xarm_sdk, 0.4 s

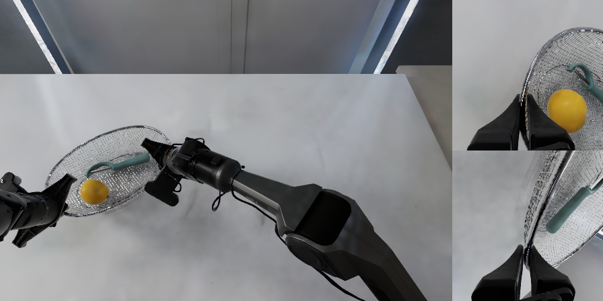R 395 181 60, 47 37 -80, 28 80 53, 8. L 268 407 65, 44 8 -90, 77 -56 32, 8. Camera -22 32 714, 57 1 -82, 1 -100 0
right.set_servo_cartesian([394.9, 181.3, 59.8, 146.4, 15.5, 150.4])
right.set_gripper_position(71)
left.set_servo_cartesian([267.7, 406.7, 65.2, 160.2, -17.8, 60.3])
left.set_gripper_position(65)

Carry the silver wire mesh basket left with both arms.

right.set_servo_cartesian([390.9, 189.4, 59.0, 145.7, 16.4, 152.2])
right.set_gripper_position(3)
left.set_servo_cartesian([266.3, 416.4, 56.9, 160.2, -18.3, 62.3])
left.set_gripper_position(0)
